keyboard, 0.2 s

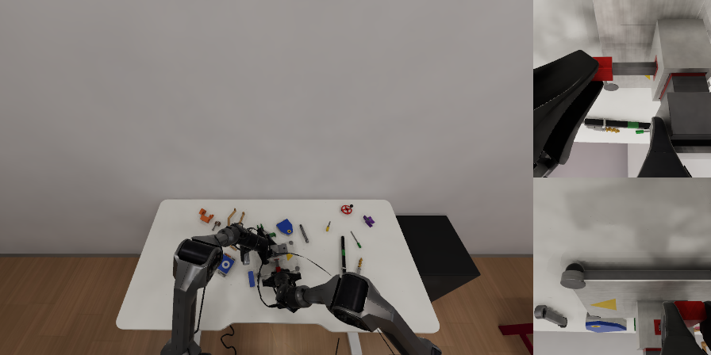R 35 967 353, -10 76 64, -99 1 -17, 20. L 16 917 426, 64 76 10, -15 0 99, 36. Camera 1019, -1 75 67, 100 2 0

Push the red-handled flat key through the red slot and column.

R> d1 f1 w5 i1 q1 x4 L> x7
